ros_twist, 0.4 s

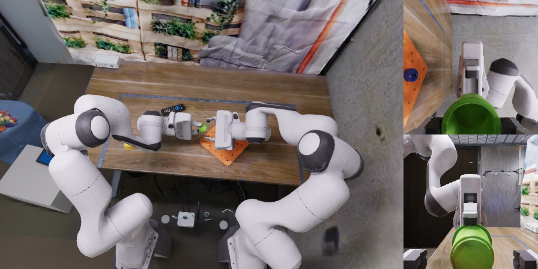R 472 -35 188, 0 100 0, 100 0 1, 78. L 471 9 187, 0 -100 0, 0 0 100, 48. Camera -104 -27 1222, 47 2 -88, 7 -100 2

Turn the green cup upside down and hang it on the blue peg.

right_twist: {linear: {x: 0.002, y: 0.025, z: 0.000}, angular: {x: 0.00, y: 0.00, z: 0.00}}
right_gripper: {position: 0.078}
left_twist: {linear: {x: 0.000, y: 0.000, z: -0.002}, angular: {x: 0.01, y: 0.00, z: 0.00}}
left_gripper: {position: 0.041}
